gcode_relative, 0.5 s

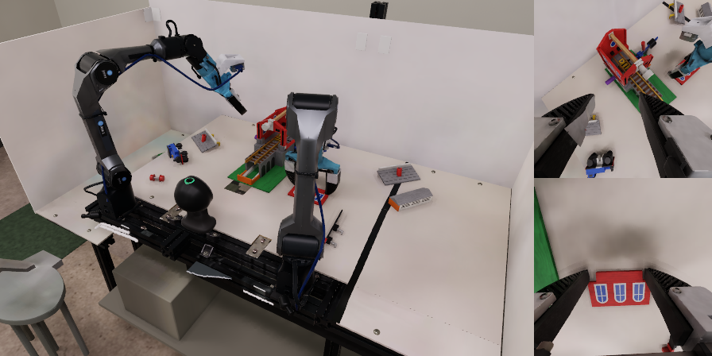R 341 -169 160, 13 0 -99, 1 -100 0, 93. L 382 117 351, 46 -35 -81, -66 -75 -6, 70. Camera -543 -509 840, 71 40 -57, 49 -87 0

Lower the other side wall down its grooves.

T1 G91 G1 X-0.4 Y0.5 Z-0.2 A0.4 B-0.1 C0.1 S53.3
T2 G91 G1 X0.0 Y0.0 Z0.0 A0.0 B0.0 C0.0 S69.7
